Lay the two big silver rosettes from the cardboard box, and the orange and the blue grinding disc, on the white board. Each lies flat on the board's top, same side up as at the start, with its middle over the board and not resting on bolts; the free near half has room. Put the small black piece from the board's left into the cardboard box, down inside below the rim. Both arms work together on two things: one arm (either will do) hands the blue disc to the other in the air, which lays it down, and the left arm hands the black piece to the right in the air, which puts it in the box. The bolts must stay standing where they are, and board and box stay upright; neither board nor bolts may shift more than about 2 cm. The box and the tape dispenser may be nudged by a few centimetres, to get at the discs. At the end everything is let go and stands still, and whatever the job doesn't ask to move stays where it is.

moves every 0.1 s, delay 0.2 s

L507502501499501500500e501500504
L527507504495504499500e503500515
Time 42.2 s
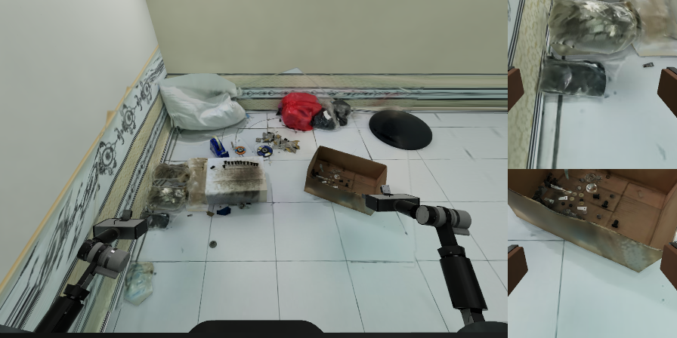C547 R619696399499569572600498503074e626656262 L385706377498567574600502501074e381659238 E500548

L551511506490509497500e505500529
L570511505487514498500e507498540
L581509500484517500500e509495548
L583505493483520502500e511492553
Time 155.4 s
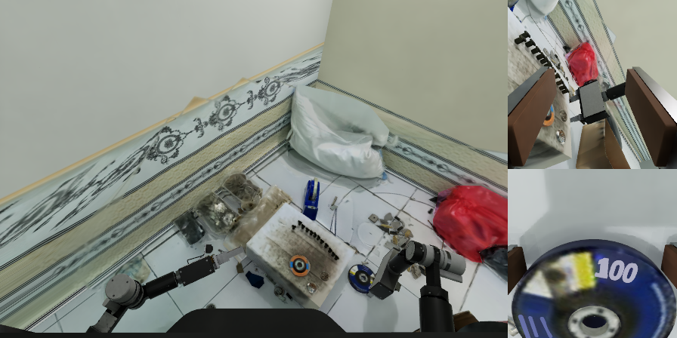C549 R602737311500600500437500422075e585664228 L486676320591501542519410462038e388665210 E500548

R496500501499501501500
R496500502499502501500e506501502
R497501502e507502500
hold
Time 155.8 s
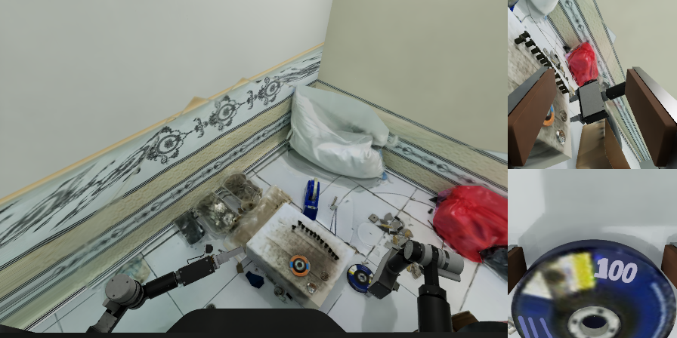C549 R601737311500600500435500424075e585664228 L486676320591501542519410462038e388665210 E500548

R498500501
R497500502500501500500
R497501502
R498501502500501500500
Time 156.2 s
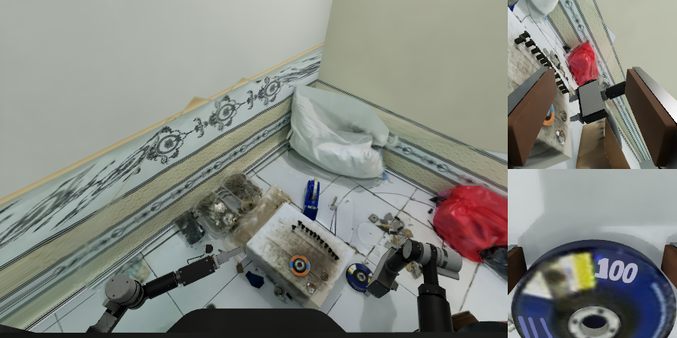C549 R600737311500600500435500424075e586664229 L486676320591501542519410462038e388665210 E500548

R498500502
R497500501500502500500e506501500
R497501501e506501500
hold
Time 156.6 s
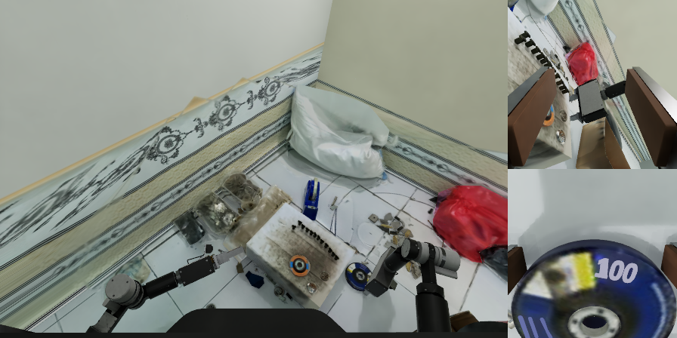C549 R599737312500600500433500425075e586664229 L486676320591501542519410462038e388665210 E500548

hold
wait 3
R499500501500500500495
R499500500500500500495
R500500500500500500495
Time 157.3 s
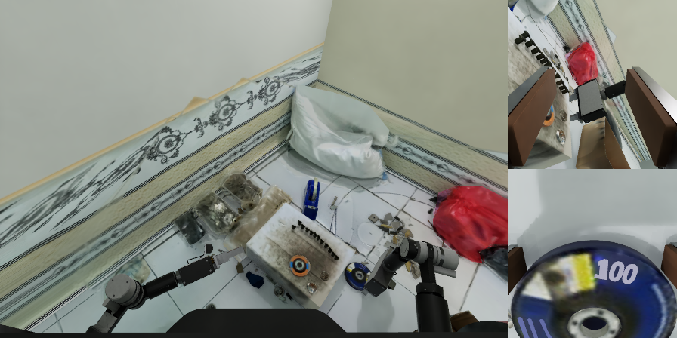C549 R599737312500600500433500426074e587664229 L486676320591501542519410462038e388665210 E500548

R500500500500500500495
R500500500500500500495
R500500500500500500495
R500500500500500500495
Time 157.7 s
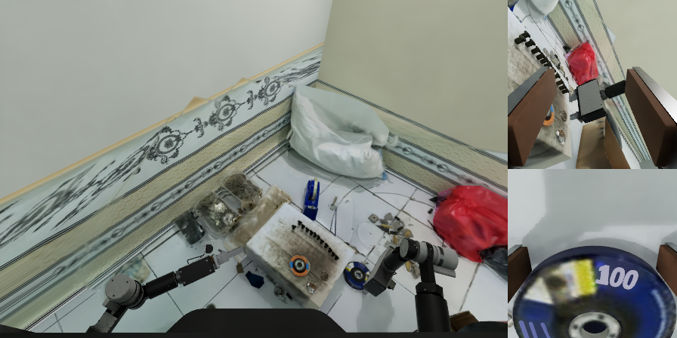C549 R599737312500600500433500426070e587664229 L486676320591501542519410462038e388665210 E500548

R500500500500500500495
R500500500500500500508
hold
hold
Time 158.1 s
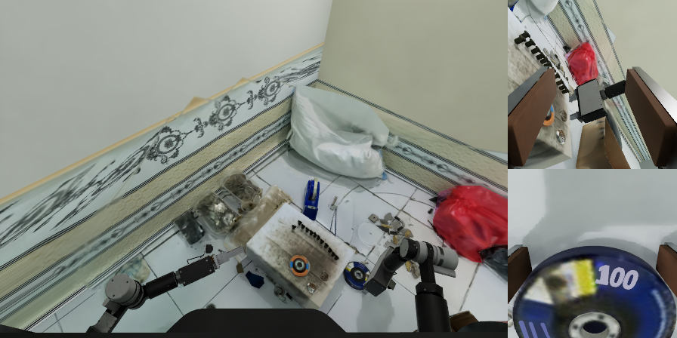C549 R599737312500600500433500426070e587664229 L486676320591501542519410462038e388665210 E500548

hold
R500497500
R500495500
R500494500
R500493500
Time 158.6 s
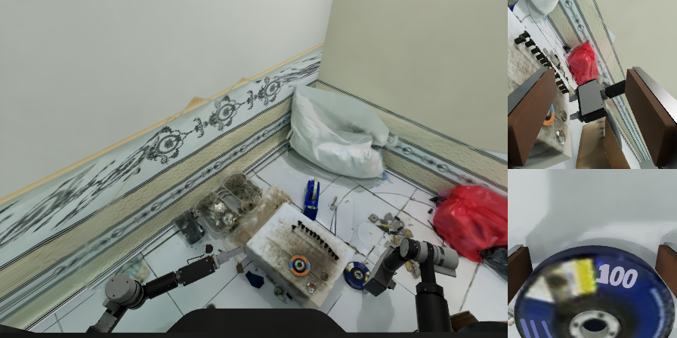C549 R599736312500600500433500426069e587664229 L486676320591501542519410462038e388665210 E500548

R500492501
R500492501
R499491501
R499490502e505501501
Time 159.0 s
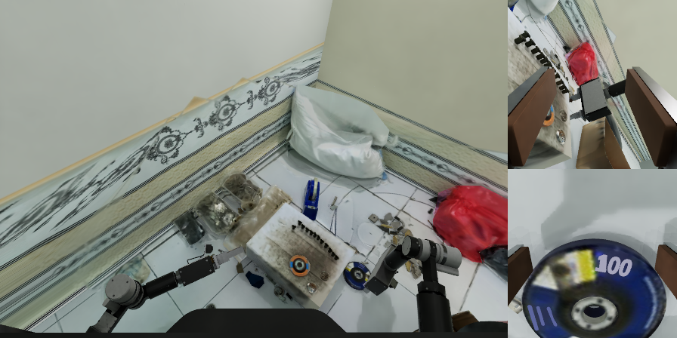C549 R599733312500600500433500426068e587664229 L486676320591501542519410462038e388665210 E500548

R499490502e506501502
R499491502
R498491503
R497491503
